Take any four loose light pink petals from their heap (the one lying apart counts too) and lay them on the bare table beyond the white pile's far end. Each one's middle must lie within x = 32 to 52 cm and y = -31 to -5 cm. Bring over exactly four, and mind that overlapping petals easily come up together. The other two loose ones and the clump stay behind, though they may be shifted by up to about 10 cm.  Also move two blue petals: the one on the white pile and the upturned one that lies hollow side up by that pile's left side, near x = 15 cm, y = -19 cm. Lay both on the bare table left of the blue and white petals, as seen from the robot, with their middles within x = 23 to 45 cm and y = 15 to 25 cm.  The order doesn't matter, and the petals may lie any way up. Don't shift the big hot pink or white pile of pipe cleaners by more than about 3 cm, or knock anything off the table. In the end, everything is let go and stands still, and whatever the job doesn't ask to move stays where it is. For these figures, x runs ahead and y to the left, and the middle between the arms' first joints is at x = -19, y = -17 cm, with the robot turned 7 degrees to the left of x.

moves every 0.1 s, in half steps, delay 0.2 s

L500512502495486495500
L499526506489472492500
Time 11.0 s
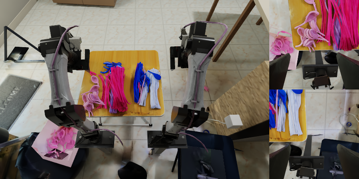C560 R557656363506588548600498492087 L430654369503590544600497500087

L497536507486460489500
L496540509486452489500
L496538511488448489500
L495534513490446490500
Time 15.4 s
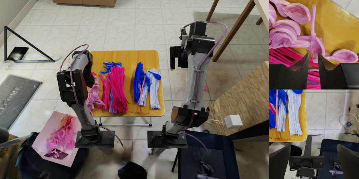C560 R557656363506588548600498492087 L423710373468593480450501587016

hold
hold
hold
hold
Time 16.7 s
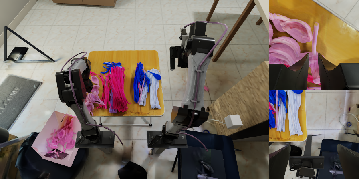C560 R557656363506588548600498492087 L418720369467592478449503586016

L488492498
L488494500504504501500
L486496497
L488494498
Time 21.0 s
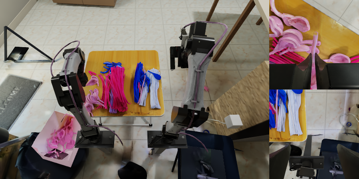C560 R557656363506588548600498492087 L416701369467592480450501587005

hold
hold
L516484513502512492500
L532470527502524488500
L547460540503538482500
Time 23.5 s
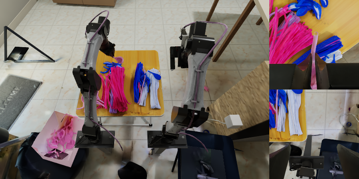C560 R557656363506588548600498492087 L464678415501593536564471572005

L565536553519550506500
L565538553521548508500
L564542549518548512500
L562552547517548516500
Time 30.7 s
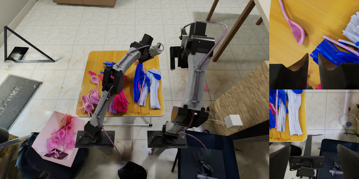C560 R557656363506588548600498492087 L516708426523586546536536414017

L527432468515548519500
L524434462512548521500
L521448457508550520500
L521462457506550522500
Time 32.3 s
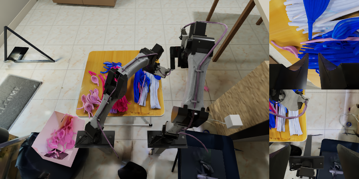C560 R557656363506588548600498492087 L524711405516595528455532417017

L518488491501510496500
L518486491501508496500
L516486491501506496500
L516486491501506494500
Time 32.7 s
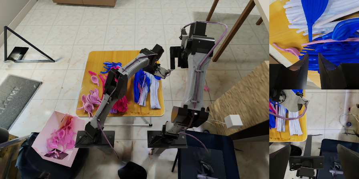C560 R557656363506588548600498492087 L525711405516595528452532418017

L516486493501506494500
L514484492501506496500
L513480494501504496500
L509480496
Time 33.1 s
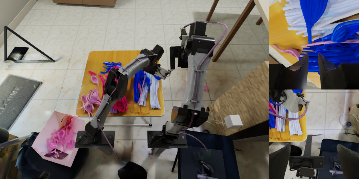C560 R557656363506588548600498492087 L526712405517595527451532419017

L506480501
L505478505
L503478505
L503480507
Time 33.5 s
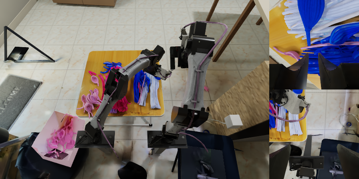C560 R557656363506588548600498492087 L526712404517595526450531419017

L501486504
L502492502
L500496502
hold
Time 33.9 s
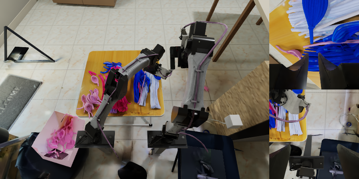C560 R557656363506588548600498492087 L527710404519594527451533420017

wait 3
L500516510502500498500
L501528516
L497536516500500498500
L493550507
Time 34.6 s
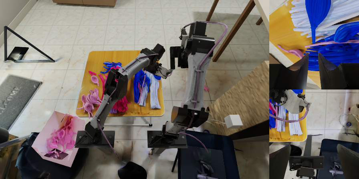C560 R557656363506588548600498492087 L529709406521593530451537421017

L491558502493500505500
L489562502493498507500
L487568502491498506500
L485570501490498508500
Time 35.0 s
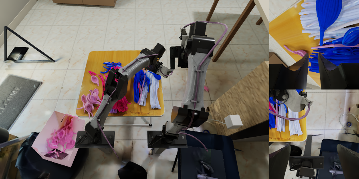C560 R557656363506588548600498492087 L530708407524592532452540422017

L484578499488498508500
L484584501488498510500
L484590501488498510500
L482590499488498512500
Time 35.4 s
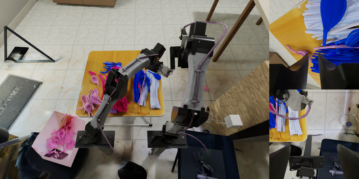C560 R557656363506588548600498492087 L531708408525591534452542423017

L480590496486498511500
L479592494485498513500
L478590496485498513500
L478588496485498513500
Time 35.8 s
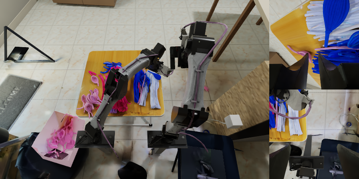C560 R557656363506588548600498492087 L532708409526590534453543423017

L478586496486498511500
L481572494488498510500
L486544497493498507500
L496514499
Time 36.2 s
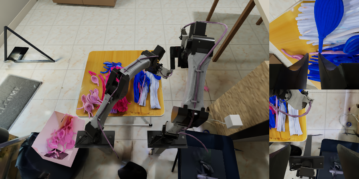C560 R557656363506588548600498492087 L530716408522593530452538421017

hold
L502496500
hold
L502496500
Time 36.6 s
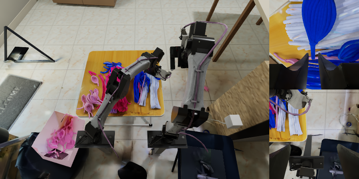C560 R557656363506588548600498492087 L529720408520594528451535420017

L502496500
hold
L502496500
hold
hold
hold
hold
L502496502
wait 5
L502496502502500498495
L502498502502500500495
L500498500500500500494
L500498500500500500495
L500498500500500500495
L500498500500500500495
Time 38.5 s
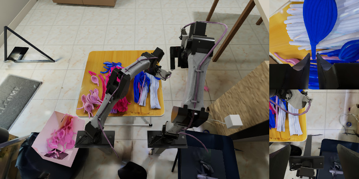C560 R557656363506588548600498492087 L529720408520594528451535420008

L500498500500500500495
L500500500500500500495
hold
hold
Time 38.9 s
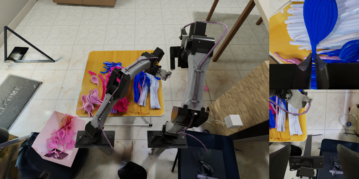C560 R557656363506588548600498492087 L529719408521594529451535420004

L500500500500500500507
L496484497
L495468495
L497448495
L500428500
L504414503507500495500
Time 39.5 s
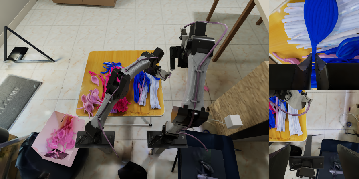C560 R557656363506588548600498492087 L528718407519595527451533419005

L505410505507500493500
L503416505510500492500
L505422507512500490500
L500452500507500495500
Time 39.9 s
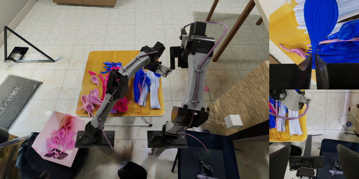C560 R557656363506588548600498492087 L528706407520594528451534420005

L500456500507500495500
L500464500507500495500
L498468500505500497500
L498468500505500497500
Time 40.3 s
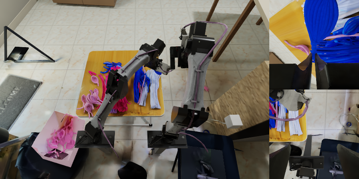C560 R557656363506588548600498492087 L528703408521593530452536420005

L498468502505500495500
L500470502505500495500
L500474500
L500484498
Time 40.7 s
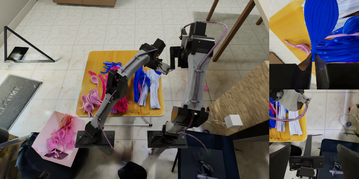C560 R557656363506588548600498492087 L528701408522593530452537421005

hold
L498510498
L497516495
L498516498
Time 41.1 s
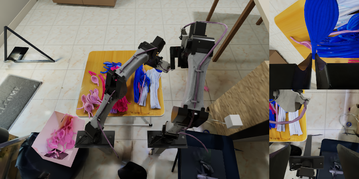C560 R557656363506588548600498492087 L529697408524591533453541422005

L498512498
L500510498
L500510498
L500508498
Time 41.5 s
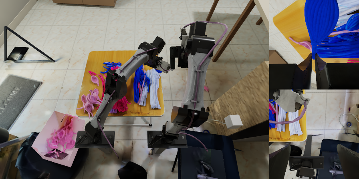C560 R557656363506588548600498492087 L528697408524592532453540422005

L500506500
L500506500
L502504500
L502504500
L502504500
L502504500
L502504500
hold
L482504507496486497500
L463506513493472493500
L444508518490458488500
L429508521487448485500
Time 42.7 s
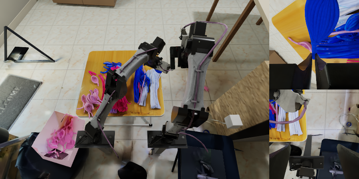C560 R557656363506588548600498492087 L528698408523592532454539421005

L425496520489444484500
L431482519492444480500
L434478514492444478500
L434472514494442476500
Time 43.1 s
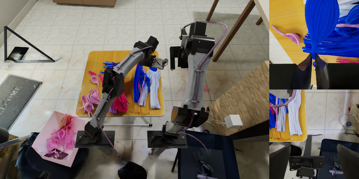C560 R557656363506588548600498492087 L518703412519593530474534410005

L434470516494442476500
L434472516494442476507
L434476516494442478500
L434478514494442478500
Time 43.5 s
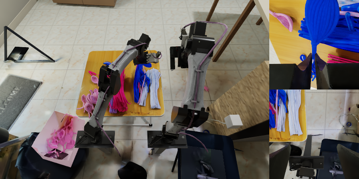C560 R557656363506588548600498492087 L507703416518593531502531405005

L436476514494442478500
L436478514494442478500
L436476514496442477500
L436476514496442477500
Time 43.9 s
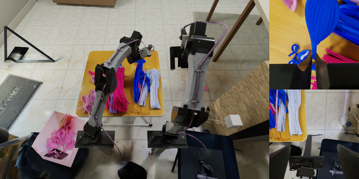C560 R557656363506588548600498492087 L495704420516594531534525409005

L436478514496442479500
L438476514496442479500
L438478516496444479500
L439478519498444477500
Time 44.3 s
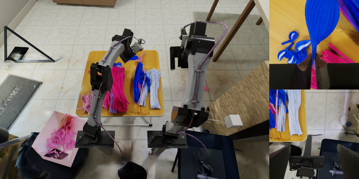C560 R557656363506588548600498492087 L483705424515594532559517421005

L440478525500442478500
L440480525498442477500
L442482527500442478500
L442494525498442479500
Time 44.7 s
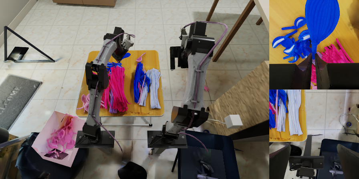C560 R557656363506588548600498492087 L473704426514594533577510437005

L442510523494444478500
L442512525494444478500
L440516523494444478500
L440516523496442479500
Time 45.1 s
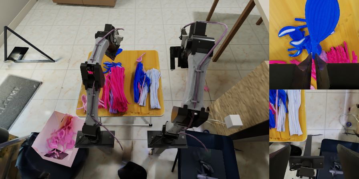C560 R557656363506588548600498492087 L461702430513592536593501464005

L442516523496442479500
L442516527498444477500
L442518527498444477500
L442520527500444478500
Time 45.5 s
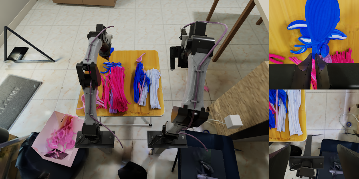C560 R557656363506588548600498492087 L450705433512592537599491490005

L443522530500444478500
L444526524498444477500
L443538521494444476500
L443540521494442476500
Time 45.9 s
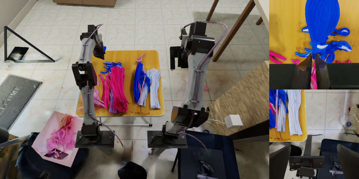C560 R557656363506588548600498492087 L439707436511591540597481516005

L446546524496444479500
L452544527498450481500
L466536520499460484500
L479540516498472487500
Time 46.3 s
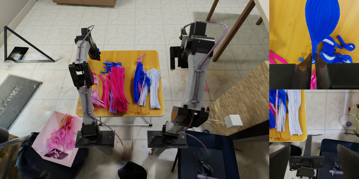C560 R557656363506588548600498492087 L430713438509591541587473541005

L486538511498480491500
L491548504493484493500
L489554502491486494500
L488552500491488494500
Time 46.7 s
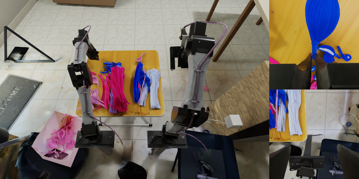C560 R557656363506588548600498492087 L428715441509590543582469548005

L488536500494490497500
L487526504496492497500
L489526504496492499500
L491530504496492499500
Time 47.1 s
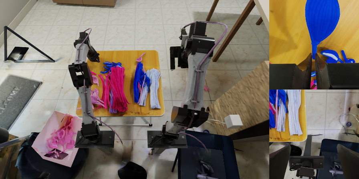C560 R557656363506588548600498492087 L427721441509591541580469552005

L491530506496494499500
L491518506498494500500
L491510506500494500500
L491506506500494500500
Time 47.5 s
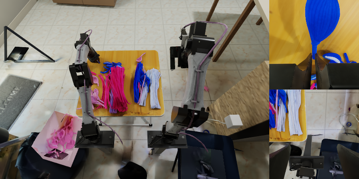C560 R557656363506588548600498492087 L427725441509592539579470553005

L491504504500494500500
L489504506502494500500
L489504504500494500500
L491506504
L491506502
L494504501
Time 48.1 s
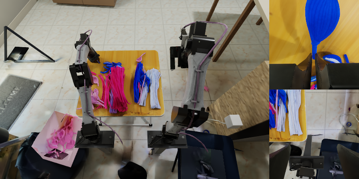C560 R557656363506588548600498492087 L427725441509591539579469554005

hold
hold
hold
hold
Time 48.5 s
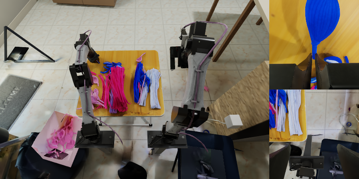C560 R557656363506588548600498492087 L426725441509592539578469555005

hold
hold
L500502498500500500514
L500500500500500500514
L500502498500500500509
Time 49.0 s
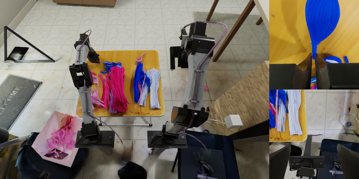C560 R557656363506588548600498492087 L426725441509592539578469555009

hold
hold
hold
L500480488
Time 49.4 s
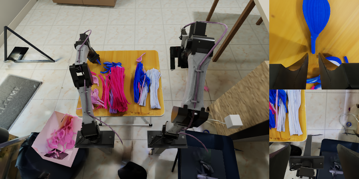C560 R557656363506588548600498492087 L426725442509591540578469554018

L498456481
L499436465499504504500
L499416455503506507500
L501410441504512511500
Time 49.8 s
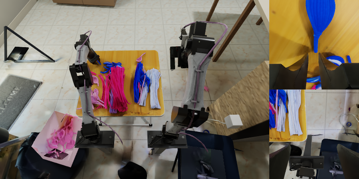C560 R557656363506588548600498492087 L426727438510593535577471556018

L500416437505516515500
L501436431503520517500
L504454425499522518500
L507462422497524518500
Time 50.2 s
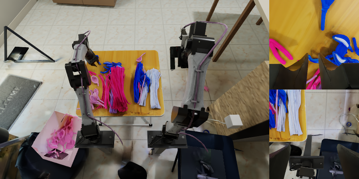C560 R557656363506588548600498492087 L427719429507594533580475554018

L507462424499524518500
L508458426500524518500
L510456427500526518500
L514458427499526518500
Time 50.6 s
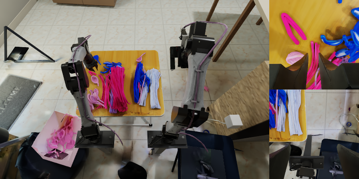C560 R557656363506588548600498492087 L426717415503596526585484549018

L514462429497526516500
L512468451500520512500
L511474455500520510500
L511478453498518510500
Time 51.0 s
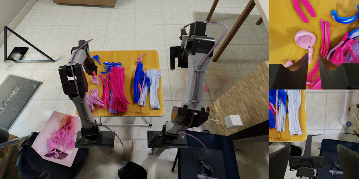C560 R557656363506588548600498492087 L427714403499597523590491542018

L513478454498518510500
L513476466502516509500
L513484476503514507500
L513492486503514507500
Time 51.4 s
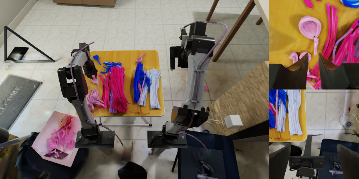C560 R557656363506588548600498492087 L428714396497598520593496537018

L514498492503512505500
L516498493503512505500
L516498493503510505500
L516498493503510505500
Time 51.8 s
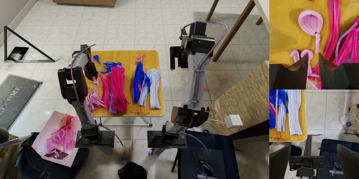C560 R557656363506588548600498492087 L429715394495598519594498535018

L513496494504510503500
L511490496504508503500
L511486498504508503500
L510484500506508503500
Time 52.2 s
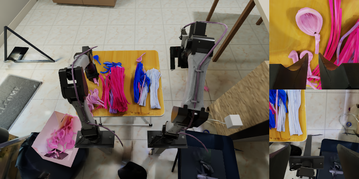C560 R557656363506588548600498492087 L429718393495598518594499533018

L510484500506508503500
L511484498506508501500
L510482500504508501500
L508482502504506501500
